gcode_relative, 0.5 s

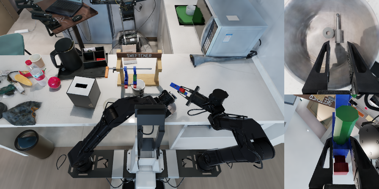R 288 -175 246, 65 76 -9, -66 50 -56, 21. L 282 -129 40, 33 -44 -84, -82 -57 -2, 22. Camera -172 32 904, 55 -2 -84, -1 -100 1

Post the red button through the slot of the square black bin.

T1 G91 G1 X0.0 Y0.0 Z0.0 A0.0 B0.0 C0.0 S0.0
T2 G91 G1 X-19.1 Y36.8 Z56.1 A3.4 B-4.0 C-6.1 S31.7
